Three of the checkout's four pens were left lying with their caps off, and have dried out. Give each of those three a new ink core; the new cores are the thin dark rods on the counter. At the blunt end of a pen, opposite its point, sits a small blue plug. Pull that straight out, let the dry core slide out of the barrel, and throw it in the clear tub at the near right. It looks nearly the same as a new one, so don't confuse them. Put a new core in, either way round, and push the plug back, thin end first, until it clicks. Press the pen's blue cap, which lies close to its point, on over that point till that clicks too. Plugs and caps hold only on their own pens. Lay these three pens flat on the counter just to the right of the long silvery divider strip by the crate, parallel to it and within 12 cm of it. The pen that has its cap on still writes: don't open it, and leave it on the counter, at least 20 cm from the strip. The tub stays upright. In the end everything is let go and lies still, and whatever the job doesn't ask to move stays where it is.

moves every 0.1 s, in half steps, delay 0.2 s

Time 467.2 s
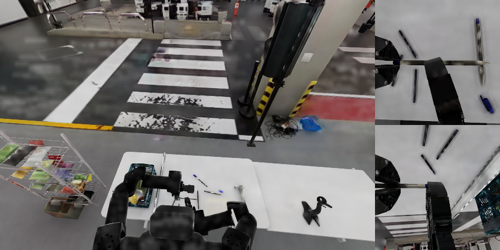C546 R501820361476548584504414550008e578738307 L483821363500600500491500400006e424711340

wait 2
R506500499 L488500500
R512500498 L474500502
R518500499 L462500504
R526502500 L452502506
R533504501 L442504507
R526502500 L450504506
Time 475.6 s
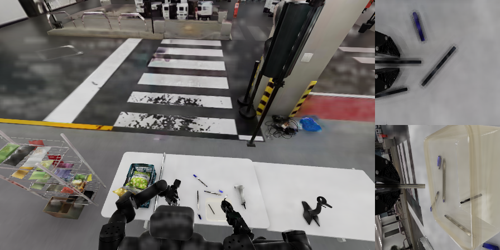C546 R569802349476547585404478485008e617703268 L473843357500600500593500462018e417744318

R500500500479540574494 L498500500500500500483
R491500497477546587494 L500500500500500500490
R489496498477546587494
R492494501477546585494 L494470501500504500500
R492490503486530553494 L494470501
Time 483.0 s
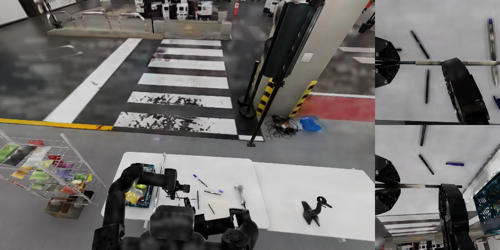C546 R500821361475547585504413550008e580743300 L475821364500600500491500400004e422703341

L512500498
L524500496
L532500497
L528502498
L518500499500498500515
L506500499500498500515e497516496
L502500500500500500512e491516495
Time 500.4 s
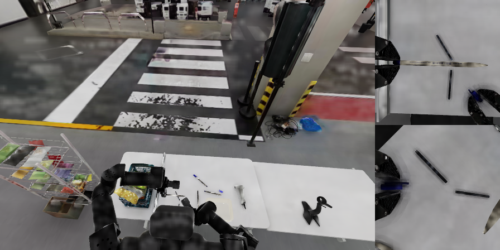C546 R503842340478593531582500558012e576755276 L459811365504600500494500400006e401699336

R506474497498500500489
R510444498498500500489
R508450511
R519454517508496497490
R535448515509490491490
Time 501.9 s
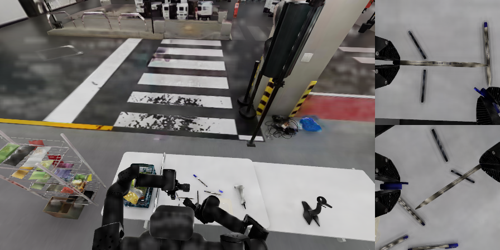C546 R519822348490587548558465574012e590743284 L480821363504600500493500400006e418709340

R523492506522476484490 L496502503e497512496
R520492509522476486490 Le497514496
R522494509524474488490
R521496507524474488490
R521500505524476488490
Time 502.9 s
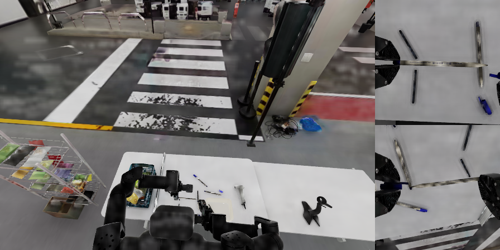C546 R529819355478559578515423562012e603729283 L482822363504600500494500400006e421712339

R517508505514486496490
R507508507508492499490
R498504511508496499490
R490506512508496499490
R487508508506494499490
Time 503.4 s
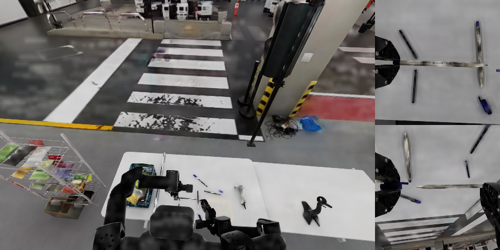C546 R532820357471549582506415553012e605728283 L482822363504600500494500400006e421712339

R493508505504496499490
R497502505
R496498503
hold
hold
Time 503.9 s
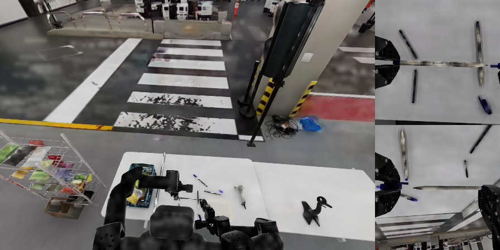C546 R530822359469547583504414550012e603730284 L482822363504600500494500400006e421712339

R494496501
R490496500501502504490
R484496501
R480498501
R478498503
R478498501
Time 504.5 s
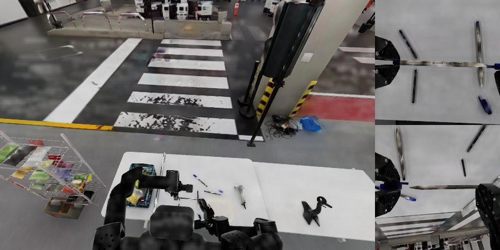C546 R528821359469546583506414550012e602731284 L482822363504600500494500400006e421712339

R486498500
R488498500
R486498502
R484498503
R484498503
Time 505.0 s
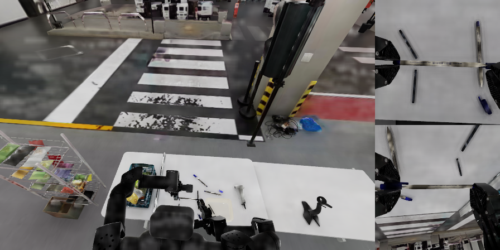C546 R524821359469546583506414550012e600733285 L482822363504600500494500400006e421712339

R486500500
R490498500
R496498501
hold
hold
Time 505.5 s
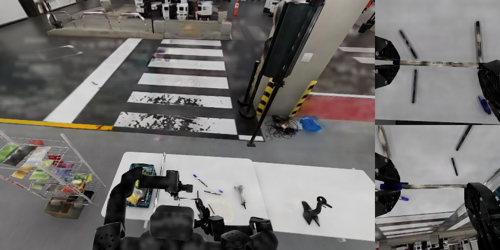C546 R522821359469546583506414550012e599734286 L482822363504600500494500400006e421712339

R480496501 L508498499
R462492500500498502490 L516496497500502498495
R464492500 L515496496
R465490497501496506490 L523494494
R465488495501496506490 L531492493499504494495
R469488497501496506490 L533494493501504494495
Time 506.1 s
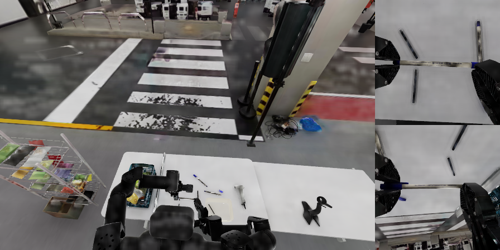C546 R519821360469546583505414550012e597735287 L481821363502600500494500400006e421712339

R469488497501496506490 L531494493501504494495
R469488497501496506490 L531492493499504492495
R469488497501496508490 L531492493499504492495
R479490495501498506490 L524494496499504494495
R485494496 L518496497
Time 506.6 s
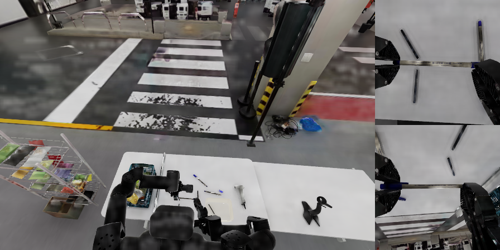C546 R519821360470546583505413550012e597736287 L481822363502600500494500400006e421712339

R491496497500498502490 L514496498499502496495
R496496499 L510498498
R500498500500500500490 L506498501500500498495
R502498502 L502498502
R502498502 L500500502e497510496
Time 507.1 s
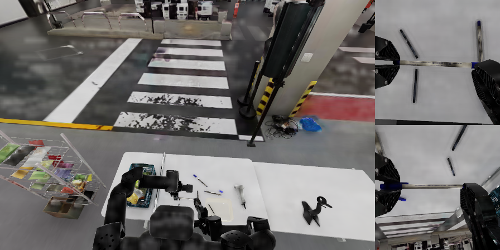C546 R519821359470546583505413550012e597736287 L482822363503600500494500400006e421712339

R506500501 L498500502500500502495e497510496
R506500501
R504500501
hold
hold
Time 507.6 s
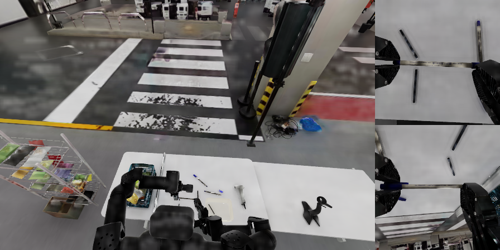C546 R519821359469546583506414550012e597735287 L482821363503600499494500400006e421713339

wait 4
R502500500500500498514
R502500500500500498510
R502500498500500498507
hold
R514476486
R530454475
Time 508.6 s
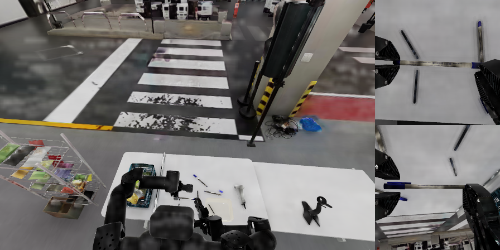C546 R520821359470547583505414550020e599734286 L481821363502600500494500400006e421713339

R523466482
R530472495492502499507 L490502500500490498495
R549466504482504499507 L482504501500482498495
R546466509488504498505 L484502501500484500495
R533474519483504497500 L488500500500478500495
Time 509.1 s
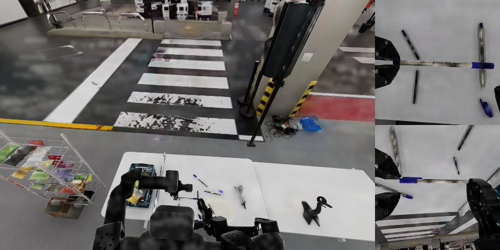C546 R529814356472553580504418557025e605726284 L479822364503600500500500400006e419715338

R533490519469506497500 L484502501500468498495
R538482533469508497500 L480504501500462498495
R534484535471508496500 L484504499500462498495
R530490536471508496500 L488504498500462498495e492526485
R530496536469508497500 L486506498498462498495e492522487
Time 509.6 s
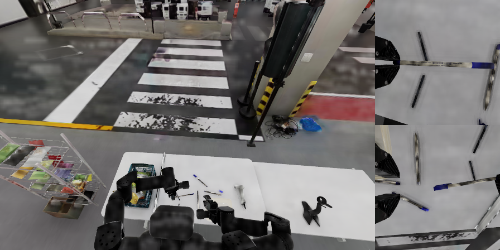C546 R538812359477573565506435576026e610716285 L475823364502600502526501403006e416722334

R530498538469508497500 L479504507500462500495
R530500538469508499500 L480506503500462498495
R531504540469508499500 L484508499498462498495
R531508542469510499500 L484506499498460498495e484514486
R527512540470510501500e476508540 L486506498500460498495e478502491
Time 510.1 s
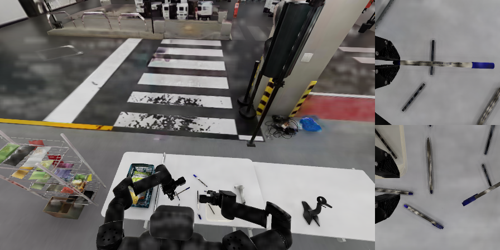C546 R545814365482590540510462592026e608713292 L470824364502600503556501417006e413730329

R529514540468510501500e470510543 L473508506502462502495
R531524542468510501500 L476510502500464500495
R532530546468510501500 L482510499498464498495
R531542544476508502500 L484508501500468500495
R531554542486506500500 L484508501500470500495
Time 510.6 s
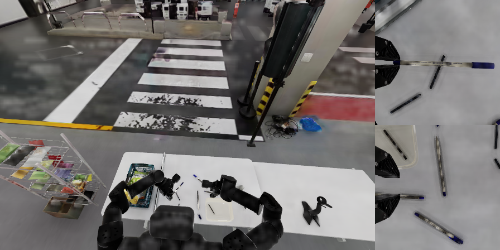C546 R552819373483598511518492598026e601715303 L466826364502600503581500441006e408733325

R529556530488506500500 L488508498500476498495e482504489
R521564517492504499500 L486508500500472500495e480506487
R516572512 L482508501500468500495
R508550501 L491508497500480498495
R504520497 L488508498500478500495
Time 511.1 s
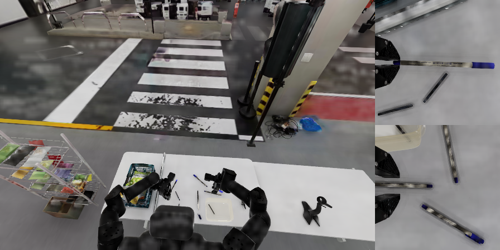C546 R558833382482598504521500598026e591720311 L462828364501600504594500465006e403736321

L488510502500468500495
L478518499500464500495
L477522498500464500495
L479536497500472498495
L481548497500482498495
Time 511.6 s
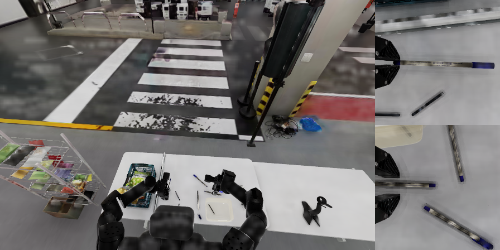C546 R558836381483598504521500598026e588723312 L457831365499600505600501491006e400740316

L486546498498490500495
L496536499
L504524499
L500518500
L500512500
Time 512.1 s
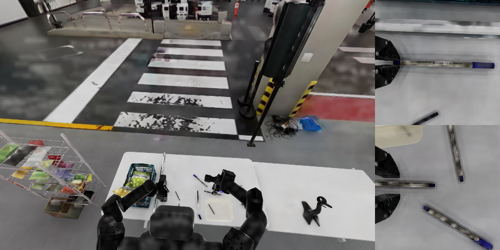C546 R558836381483598504521500598026e588723312 L455841364500600504600500499006e401742313

L502508500
L502504500500500500514
L502502500500500500510
L502500500500500500508
hold
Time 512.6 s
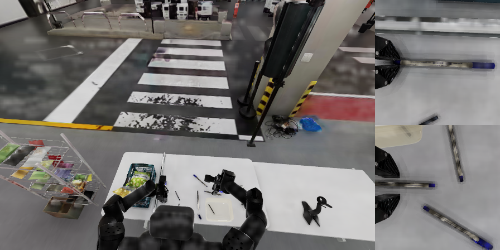C546 R558836381483598504521500598026e588723312 L455843364499600504600501499013e402743313

L502486500
L502472500
L503466504502500500512
L501470504502500500512
L500474502500500498509
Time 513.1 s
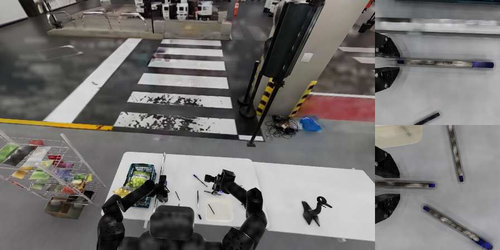C546 R558836381483598504521500598026e588723312 L455839364499600504600501499017e401742313

L498480502
L499482504
L500482502
L500482502
L499482504
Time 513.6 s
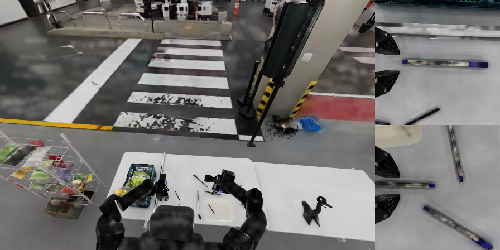C546 R558836381483598504521500598026e588723312 L455834364500600504600500499026e399741313

L499486504
L499492504
L500496502
hold
hold
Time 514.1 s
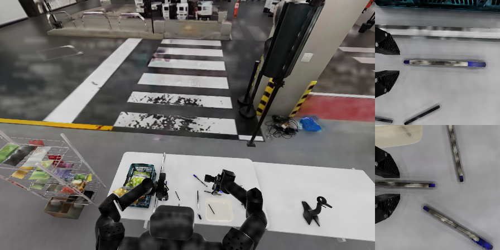C546 R558836381483598504521500598026e588723312 L455832364500600504600500499026e398740313

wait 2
R501506496500502500494 L502480502500508500500
R503512493500506500494 L506462501500516500500
R503522493500506500495 L511466504502526500500
R501530496 L512478502500534500500
R497528496 L510486500498538502500
R499524496 L511488502500538502500
R500516500 L509492503500538500500
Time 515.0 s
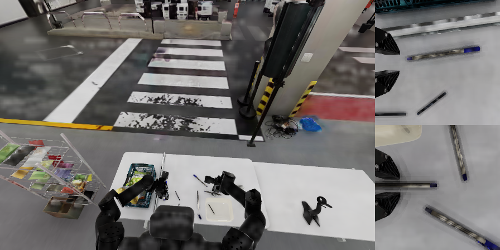C546 R558841380483598504524500597021e587725312 L457825364501600503597500475026e399737318

R500510500 L508492501498538500500
R500504500500500500480 L508492501498538502500
R500504500500500500480 L512492502500538502500
R499504496498500500487 L512494500500538500500
R499502494498498500494 L512494500498538500500e515466530
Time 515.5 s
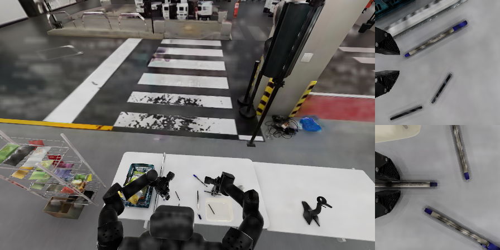C546 R558843381483598505524499597008e586726312 L460823365501600503583501444026e403731324

R493474493500498500494 L512492498498536502500e513460532
R488444490500500500494 L509492503501538504500
R489450498 L504496499500524502500
R473454496506498499494 L506496497500520500500
R461452484508498499494 L506498497500524500500e503462522
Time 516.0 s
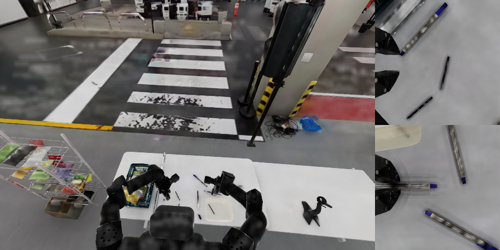C546 R558837379483598504524500597008e589723311 L462822365501600501564500423026e407725330

R449442482510496500494 L508496499500526502500e508454525
R445448482522496497494 L501496504501530504500
R438456479532494495494 L506498501500536502500
R452476475518494497494 L508498497500524502500
R455484475518494497494 L509498494500524502500
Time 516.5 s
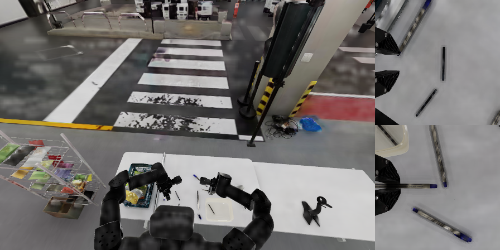C546 R547824377487597521522482596008e595720306 L464821365502600501542500409026e409717335

R453480483532494495494e506528471 L512498496498532502500e517460520
R438484469534492495494e501538467 L516496497500538502500e522452521
R440490465532494495494 L511496502503540504500
R438490467532492497494 L512498498501540504500
R438492469532492497494 L519498495498540502500
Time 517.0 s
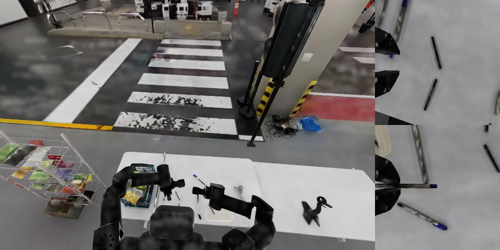C546 R537820373491590543517459590008e597725301 L467820365501600501519500402026e412710338

R442496469532494495494 L532498497500530502500
R440500465532494495494 L540498498500520502500
R437504463532492497494 L530500497500510502500
R437506463532492497494 L506502501
R440510465528494498494 L496502501
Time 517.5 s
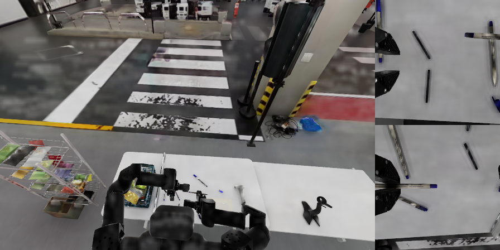C546 R521816369492569572509428569008e590738295 L476819364500600500492500400026e419705341

R447514470524496496494
R458512476518496497494 Le493512497
R477510483508498499494 Le493512497
R482508489504498499494 L501502496
R479506493
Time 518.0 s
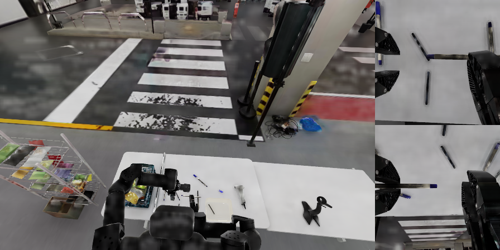C546 R510817363490553584505416554008e581748290 L475820364500600501492501400026e420705341

R477508494502498500494
R483506495504500497494
R485504494
R485506492502500500494
R487504496
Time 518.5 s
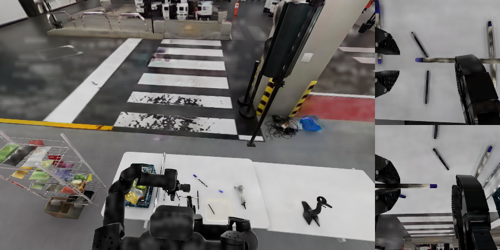C546 R505818362490551586504414551008e577750290 L475820364500600501492501400026e420706341

R487506496
R489502498502498500494
R496500499
hold
hold
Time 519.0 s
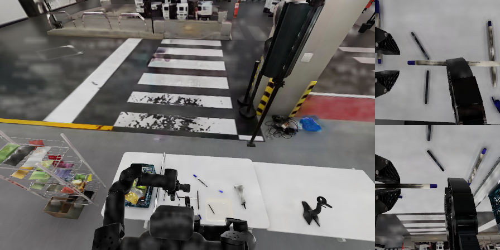C546 R502819362490549586504414550008e574752290 L475820364500600501492501400026e420706341

hold
L510500498
L518500497500502498500
L524498496
L520498499
L518500499
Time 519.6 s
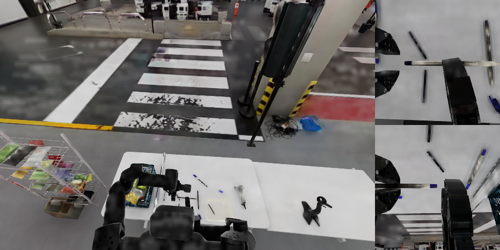C546 R502819362490550586504414550008e574752290 L478820364500600500491500400026e421706341

L516500499
L516500499
L514500500
L508500499500500500474e504514497
L504500499500500500474e499514496
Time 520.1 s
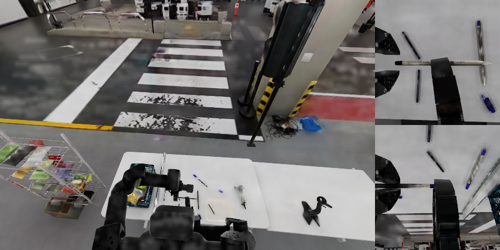C546 R502819362489549586504414550008e574752290 L482819363500600500491500400026e424707341

L503502495498500500482
L502500502500500500495
L502500502500500500495
L502500500500500500495
R508500499 L488500502
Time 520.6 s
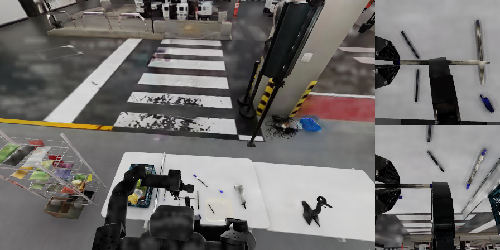C546 R502819362490549586504414550008e574752290 L482819363500600500491500400006e423708340

R514500498 L472500504
R518500499 L460500504
R524502500 L450502506
R533504501 L443504509
R524502498 L458502505
R530478495 L460512504
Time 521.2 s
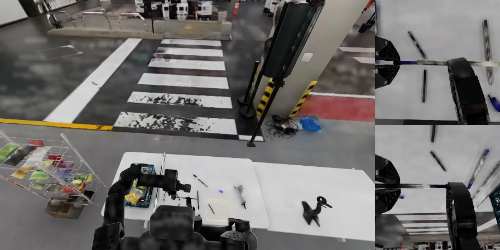C546 R506819361489549586504414550008e578750289 L474820364500600500492500400006e418707340

R543456493 L449526508
R557454489 L453544508
R563464486 L465554508
R562472484502500500494 L470558505
R563476486 L478552503e500538488
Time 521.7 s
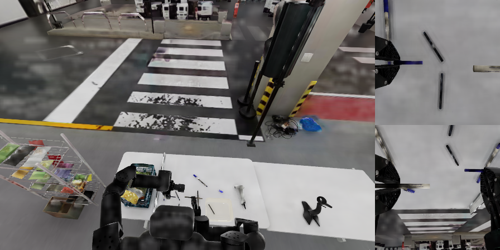C546 R517811359490549586504413550008e589744286 L465827367501600501491501400006e412709338

R566480483 L488548500e506538489
R568484483 L497544494
R568484483502500500494 L498534498
R570486483e548450456 L496528499
R570490481 L498524498
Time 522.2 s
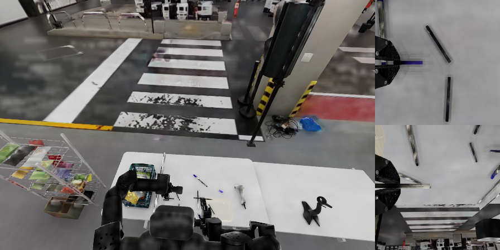C546 R532806356489548587504413548008e601733280 L462837367500600500491500400006e413716336

R570494481 L498518498
R572492484502500500494 L498514498
R572494484 L498512500
R577498486 L498508498
R577498488 L500506498
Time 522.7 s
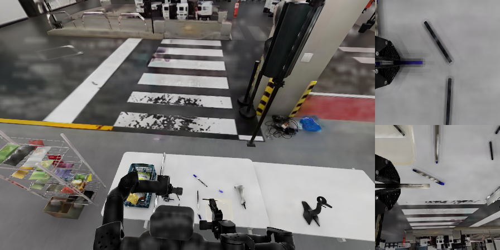C546 R550803352488546588504412547008e612718270 L462842367500600500491500400006e415719336

R577498488 L498504500
R577500488 L498504498500500502514
R579502489 L498502498500500502513
R552502494 L500502498500500500511
R524502498505482457494 L500500500500500500505
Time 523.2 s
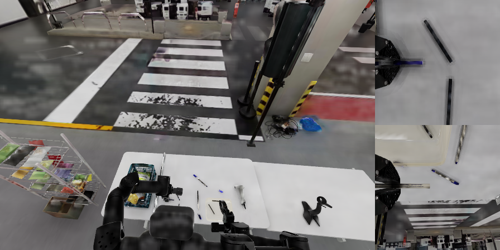C546 R568802349488546588505412547008e617707264 L462843367500600500491500400014e415719335

R502504500509462428494
R497508492504474449494
R504512489504478451494 L505474493500494500500
R505504495505480457494 L505474493
R507510491502476451494 L518456497500494498500
